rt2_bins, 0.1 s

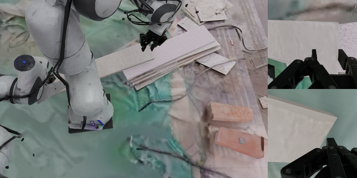R -258 468 15, -16 22 -96, -86 -50 3, 0. L 275 559 121, -31 -5 -95, 94 13 -31, 43. Camera 126 -32 927, 6 43 -90, 99 -13 0

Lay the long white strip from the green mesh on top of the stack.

0 128 128 128 128 128 128 254 128 128 127 128 127 127 133
